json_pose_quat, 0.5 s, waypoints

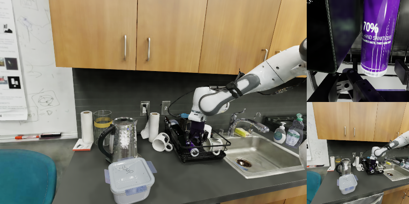R 543 -110 218, -7 10 -99, -38 -92 -7, 60. Camera 55 516 670, 80 -54 -26, -55 -84 6
{"arm": {"position": [0.543, -0.110, 0.218], "rotation": [0.043, -0.979, 0.194, 0.043], "gripper": 0.060}}

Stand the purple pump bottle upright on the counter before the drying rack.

{"arm": {"position": [0.546, -0.109, 0.202], "rotation": [0.041, -0.978, 0.203, 0.036], "gripper": 0.059}}
